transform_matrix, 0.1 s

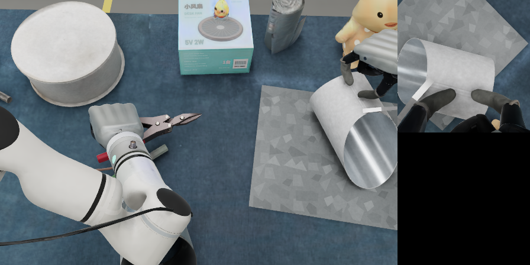R 492 -291 129, -12 17 -98, 82 58 0, 20, tips 11 99 112, 1 121 140, -13 87 93, -29 86 83, -46 85 74. L 382 145 73, -7 -1 -100, 93 36 -7, 14, tips -14 102 112, 1 122 141, 11 88 85, 26 89 73, 44 91 67. Camera 100 2 751, 42 1 -91, 3 -100 0
right matrix: -0.563 0.817 -0.122 0.492 0.800 0.576 0.167 -0.291 0.207 -0.003 -0.978 0.129; gripper: 0.020; thumb: 0.011 0.099 0.112; index: 0.001 0.121 0.140; middle: -0.013 0.087 0.093; ring: -0.029 0.086 0.083; little: -0.046 0.085 0.074
left matrix: -0.355 0.932 -0.069 0.382 0.935 0.355 -0.012 0.145 0.013 -0.069 -0.998 0.073; gripper: 0.014; thumb: -0.014 0.102 0.112; index: 0.001 0.122 0.141; middle: 0.011 0.088 0.085; ring: 0.026 0.089 0.073; little: 0.044 0.091 0.067

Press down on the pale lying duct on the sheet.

right matrix: -0.560 0.819 -0.121 0.491 0.802 0.573 0.168 -0.293 0.207 -0.003 -0.978 0.125
left matrix: -0.136 0.988 -0.071 0.383 0.991 0.136 0.003 0.097 0.013 -0.070 -0.997 0.086; gripper: 0.000
